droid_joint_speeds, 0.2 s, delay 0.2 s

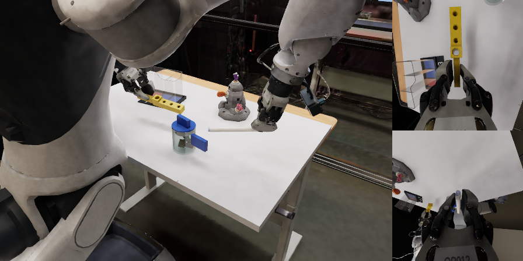R joints 43 -44 -77 -106 103 37 21, 360 -270 99, -3 28 -96, -76 -63 -16, 12. L joints 6 -33 33 -119 45 -5 -19, 347 115 79, 28 -54 -79, -96 -11 -27, 14. Camera -253 -539 490, 67 52 -53, 61 -79 0

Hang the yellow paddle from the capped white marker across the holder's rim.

[-0.07, -0.09, 0.14, 0.11, 0.03, -0.05, 0.07, 1.00, -0.07, 0.00, 0.02, -0.03, 0.19, -0.04, 0.00, 1.00]
